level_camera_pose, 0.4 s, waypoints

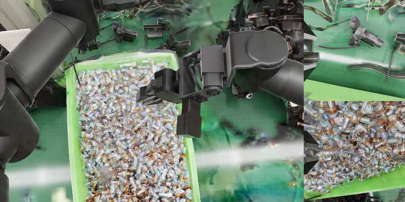R -19 739 206, -66 75 -6, -75 -65 10, 15. L -164 776 379, -1 100 -7, 27 -7 -96, 38. Camera 860, 0 97 26, 100 0 0
R495685301434575494425435510015 L459694345499600493527493404038

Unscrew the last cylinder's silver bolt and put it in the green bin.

R495685301434575493425435510000 L458695344496600492530494405000
